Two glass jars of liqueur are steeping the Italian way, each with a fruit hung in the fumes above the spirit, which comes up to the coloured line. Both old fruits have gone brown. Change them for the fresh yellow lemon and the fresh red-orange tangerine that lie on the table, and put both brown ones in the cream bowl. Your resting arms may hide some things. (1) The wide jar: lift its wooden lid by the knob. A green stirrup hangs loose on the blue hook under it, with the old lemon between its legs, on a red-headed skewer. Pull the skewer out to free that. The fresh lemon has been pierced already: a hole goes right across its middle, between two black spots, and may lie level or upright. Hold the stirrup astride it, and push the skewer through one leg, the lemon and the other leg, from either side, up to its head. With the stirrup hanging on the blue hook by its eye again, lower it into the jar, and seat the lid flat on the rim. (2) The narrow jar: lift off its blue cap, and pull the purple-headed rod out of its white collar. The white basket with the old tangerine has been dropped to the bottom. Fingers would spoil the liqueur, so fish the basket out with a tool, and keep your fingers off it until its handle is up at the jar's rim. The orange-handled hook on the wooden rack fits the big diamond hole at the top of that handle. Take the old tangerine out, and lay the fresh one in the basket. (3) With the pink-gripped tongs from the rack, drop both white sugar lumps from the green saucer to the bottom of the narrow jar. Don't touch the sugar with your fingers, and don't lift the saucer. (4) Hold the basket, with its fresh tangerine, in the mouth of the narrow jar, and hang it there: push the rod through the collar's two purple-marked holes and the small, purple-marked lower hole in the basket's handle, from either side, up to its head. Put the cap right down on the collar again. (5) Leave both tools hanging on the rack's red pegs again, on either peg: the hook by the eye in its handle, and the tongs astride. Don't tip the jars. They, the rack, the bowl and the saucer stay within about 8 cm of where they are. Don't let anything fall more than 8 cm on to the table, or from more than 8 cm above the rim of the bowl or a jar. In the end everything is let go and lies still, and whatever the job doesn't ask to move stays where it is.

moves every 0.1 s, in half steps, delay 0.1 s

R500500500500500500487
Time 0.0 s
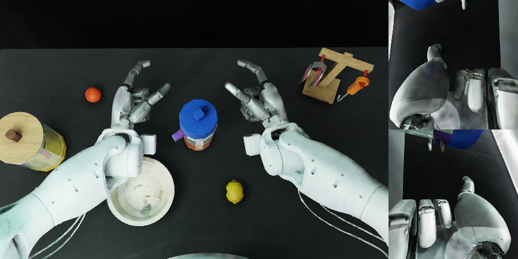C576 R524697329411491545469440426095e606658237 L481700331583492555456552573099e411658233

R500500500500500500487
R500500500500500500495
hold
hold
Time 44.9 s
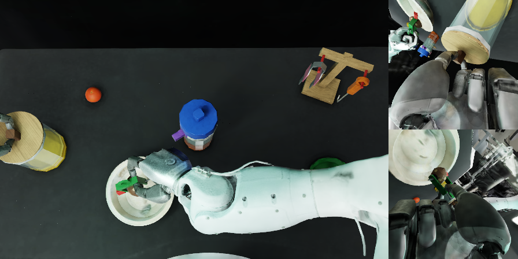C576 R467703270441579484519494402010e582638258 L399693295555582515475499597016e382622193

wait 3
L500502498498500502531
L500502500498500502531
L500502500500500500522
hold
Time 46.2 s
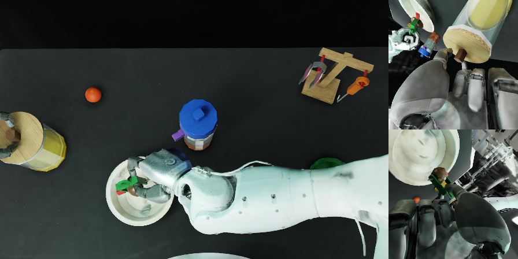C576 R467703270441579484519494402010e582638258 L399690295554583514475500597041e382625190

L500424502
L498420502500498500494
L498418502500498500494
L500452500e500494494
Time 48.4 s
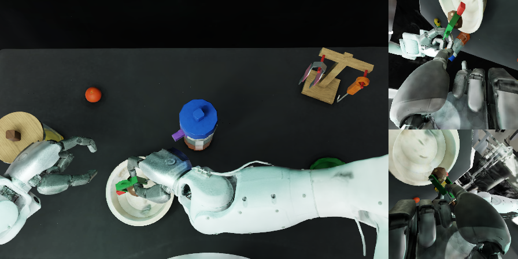C576 R467703270441579484519494402010e582638258 L446693278576565506487506599038e383614198

L496536440490480499500e511462519
L485530447492480503500e511466517
L481524457492482503500e509472513
L482516467494486504500e507480508
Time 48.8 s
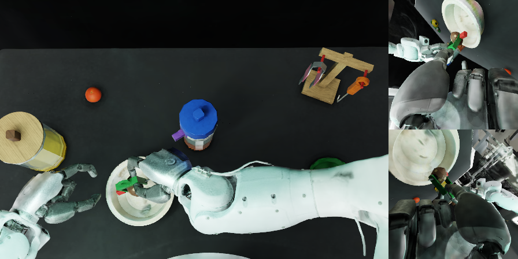C576 R467703270441579484519494402010e582638258 L445700267575565512474512596038e385607201

L487508479498490504500e504486504
L494502494e502494502
hold
hold
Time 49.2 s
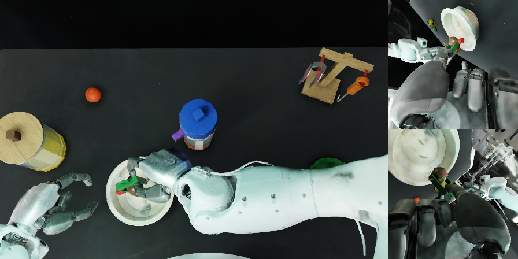C576 R467703270441579484519494402010e582638258 L442702263573567516467514593038e386605203

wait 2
R500492500 L504504500
R500486500 L510508503
R500486500 L518512503
R502486500e492468507 L522514503e499520514
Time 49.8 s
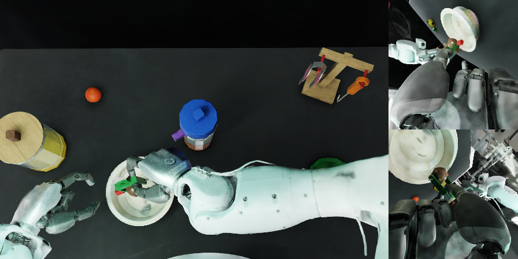C576 R467701270441579484519495402010e582637259 L444704263572567516467514593038e386606203

R502492502e490464507 L514510503e501510514
L514512501
L520514503498500500500
L522516503
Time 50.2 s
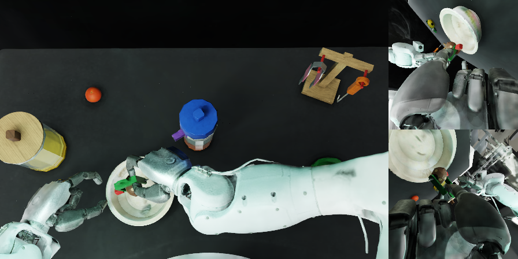C576 R467700270441579484519494402010e580633259 L447706264572567516467514593038e385609205

Re486474505 L514510503
Re482466507 L514512501e491532479
L520516503e489542479
L520518503
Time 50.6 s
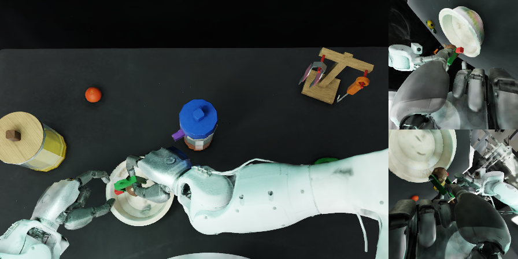C576 R467700270441579484519494402010e578629260 L452708265572567515467514593038e384616204

L514514501
Re480466505 L514514501
Re476462506 L518518503e504516524
L512514501e501516508
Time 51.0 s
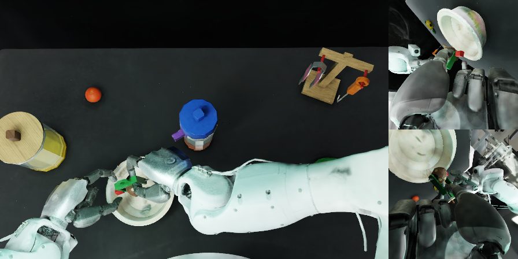C576 R467700270441579484519494402010e577627261 L455712266573567515467514593038e385619206

L508510499
L510510501
Re482472503 L506506500
Re484476503 Le498506496
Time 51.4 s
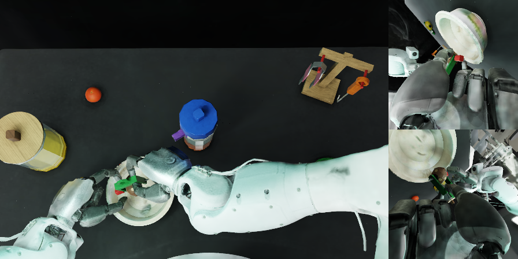C576 R467700270441579484519494402010e576626261 L457714266572567515467515593038e385622209

L500500500500502498463
L500500500500500498463
L500500500500500500492
L500500500500500500492
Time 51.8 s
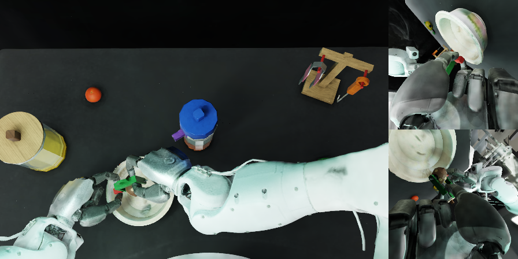C576 R467700270441579484519494402010e575623261 L457714266573567515467515593011e385622209

L500500500500500500492
hold
hold
L494502498
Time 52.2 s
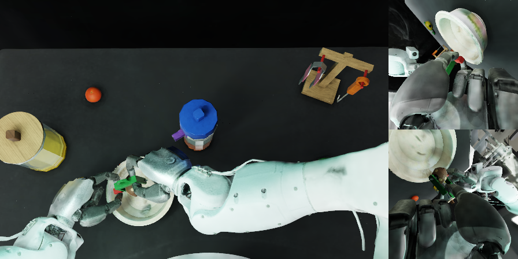C576 R467700270441579484519494402010e574623261 L457714266573567515467515593011e385622208

L486504495
L478506493
Re484478501 L475506490
Re482474501 L476506493e492510463
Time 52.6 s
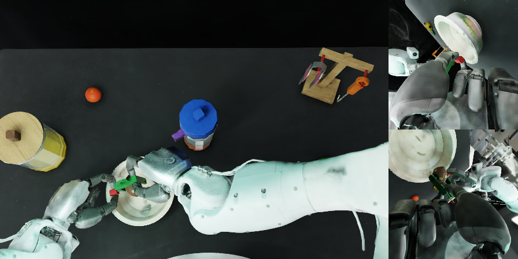C576 R467700270441579484519494402010e574622261 L454715265573567515467515593011e384623205

L476506493e492510465
L474508492
L478506493
L486504495
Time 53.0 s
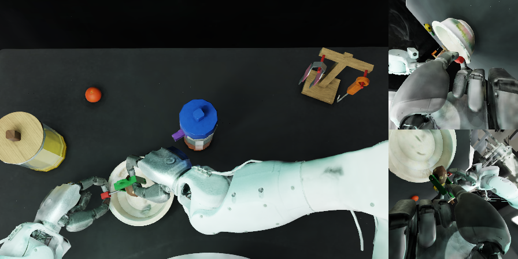C576 R467700270441579484519494402010e572620261 L449716263573567515467515593011e383624199

Re486482501 L488504495
Re486482499 L484504495
L484504495
L486504495
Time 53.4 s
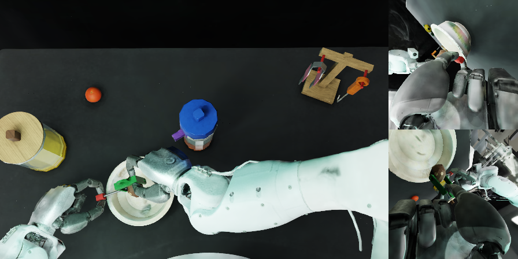C576 R467700270441579484519494402010e571618261 L446717262573567515467515593011e382625196

L488504495
L492502498
L492502498
L492502496
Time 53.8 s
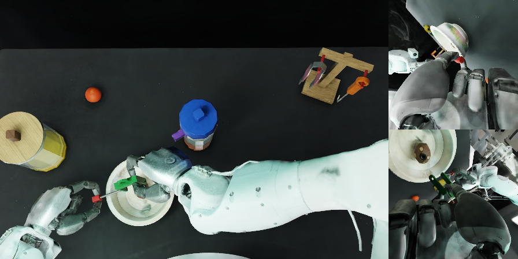C576 R467700270441579484519494402010e571618261 L443718261573567515467515593011e382625193

L492502498
L490502497
Re492490499 L492502498
Re492490499 L492502498
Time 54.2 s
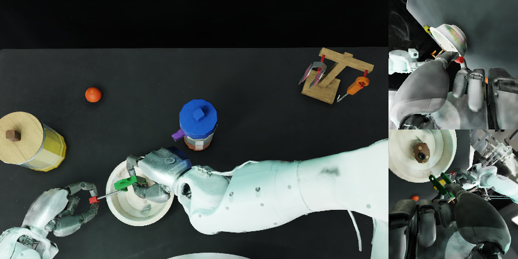C576 R467700270441579484519494402010e570618261 L442718261573567515467515593010e382626192

L492502498
L494502498
L494502498
L494502498
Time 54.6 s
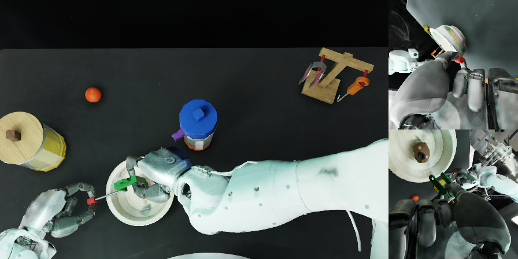C576 R467700270441579484519494402010e570617261 L440719260573567515467515593010e382626190

L494502500
L494502500
L494502498
L494502498
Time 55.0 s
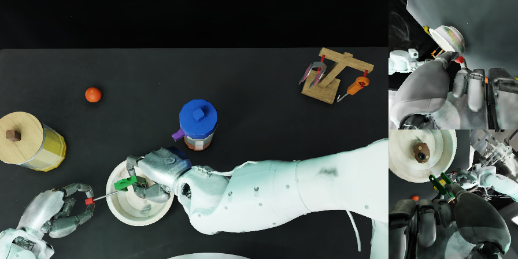C576 R467700270441579484519494402010e569616261 L439719260573567515467515593010e382626189

L492502498
L494502498
hold
hold
